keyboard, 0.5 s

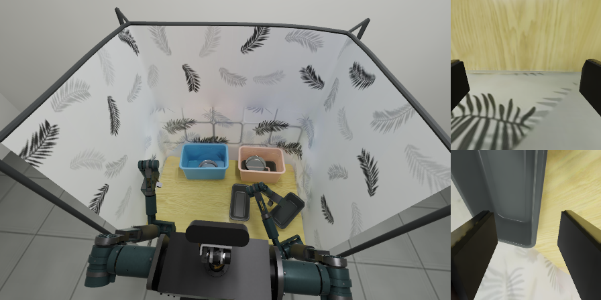R 337 1154 513, 48 87 10, -65 28 70, 41. L -412 1107 562, -1 100 3, -7 3 -100, 80. Camera 1281, 1 78 62, 100 -1 0

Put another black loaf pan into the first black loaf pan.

R> d23 f61 w13 q1 L> x1
